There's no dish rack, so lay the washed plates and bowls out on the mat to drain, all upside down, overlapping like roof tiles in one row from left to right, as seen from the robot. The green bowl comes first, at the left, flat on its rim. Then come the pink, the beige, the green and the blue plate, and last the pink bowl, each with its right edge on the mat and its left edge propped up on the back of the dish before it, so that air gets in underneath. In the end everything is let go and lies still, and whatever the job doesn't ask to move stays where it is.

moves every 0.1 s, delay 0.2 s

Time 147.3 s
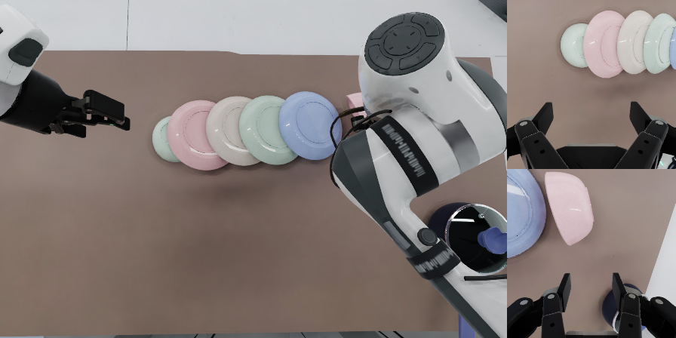C581 R573639299546588506587453514052e589570185 L437618290526597501596474506088e406561170

R468517518507493476500
R472519519508493477500
R475520520508493477500
R482522521509493477500
R488522521509493478500
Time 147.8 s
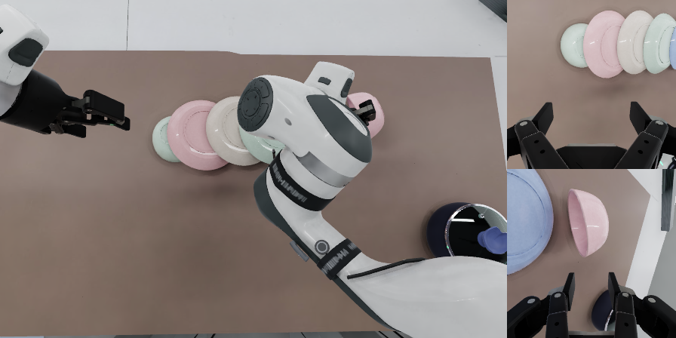C581 R559645302569570517567429519043e577579192 L437618290526597501596474506088e406561170

R494517518507495483500
R501514516506496487500
R505510516506496489500
R508507515506497491500
R506505512505497493500
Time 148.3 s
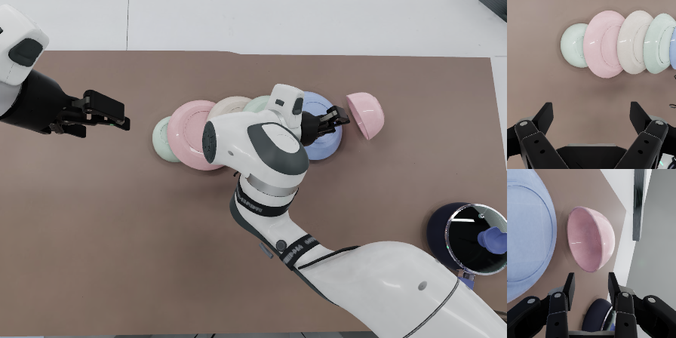C581 R554654306581552527548414519043e568588195 L437618290526597501596474506088e406561170

R505505510504497494500
R505505509504497495500
R506505509504497495500
R507506509504497495500
R508507509504497496500
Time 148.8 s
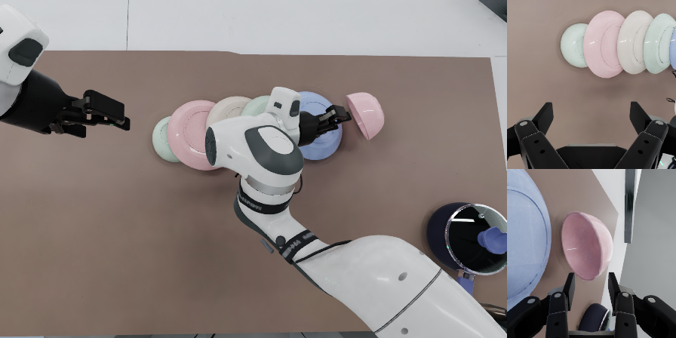C581 R557656309584545530542411517043e567590197 L437618290526597501596474506088e406561170

R506506507504497496500
R504504506503497497500
R502502505503496498500
R501501505503496498500
R501501505503496498500
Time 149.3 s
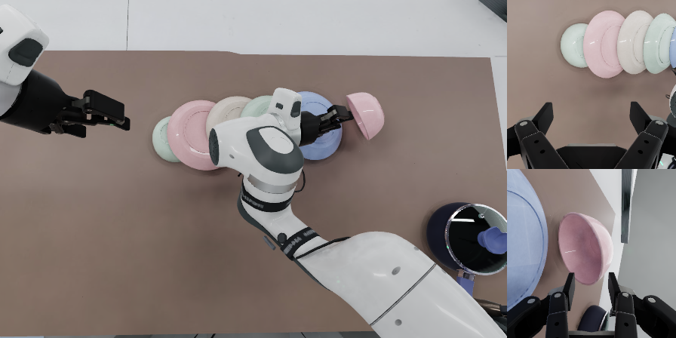C581 R559657310585543530539410516043e566591197 L437618290526597501596474506088e406561170

R501501504503497498500
R501501503502497499500
hold
R501498500
R501496499
